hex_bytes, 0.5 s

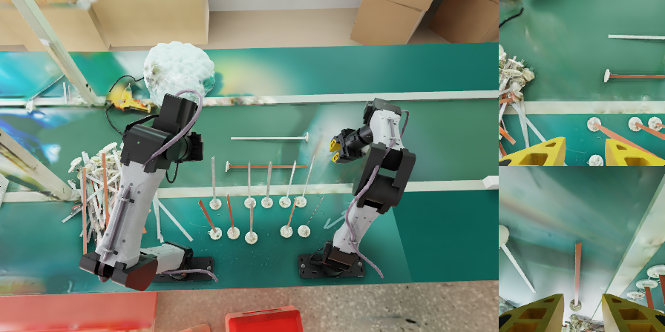R 278 872 531, -46 89 7, 8 12 -99, 25. L -161 652 421, 2 84 54, 100 -2 0, 26. Camera 980, -1 87 49, 100 1 0

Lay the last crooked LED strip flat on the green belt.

87085548795A978667B9C71AA1F7778228B67D7B80
